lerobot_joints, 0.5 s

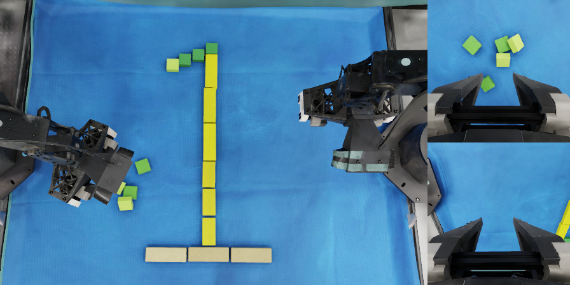R joints -8 -17 35 0 72 -98, 41 -220 164, 0 -1 -100, 0 100 -1, 47. L joints -6 -16 54 -11 38 25, -51 208 80, -13 -23 -96, -91 41 3, 47. Camera -158 8 801, 23 -2 -97, 0 -100 2
{"right_j1.pos": -7.9, "right_j2.pos": -17.0, "right_j3.pos": 35.1, "right_j4.pos": -0.2, "right_j5.pos": 72.4, "right_j6.pos": -97.9, "right_grip.pos": 70, "left_j1.pos": -6.1, "left_j2.pos": -15.7, "left_j3.pos": 53.7, "left_j4.pos": -10.6, "left_j5.pos": 37.8, "left_j6.pos": 24.9, "left_grip.pos": 70}

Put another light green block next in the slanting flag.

{"right_j1.pos": -7.9, "right_j2.pos": -17.0, "right_j3.pos": 35.1, "right_j4.pos": -0.2, "right_j5.pos": 72.4, "right_j6.pos": -97.9, "right_grip.pos": 71, "left_j1.pos": -8.4, "left_j2.pos": -11.5, "left_j3.pos": 55.4, "left_j4.pos": -11.5, "left_j5.pos": 32.7, "left_j6.pos": 24.5, "left_grip.pos": 71}
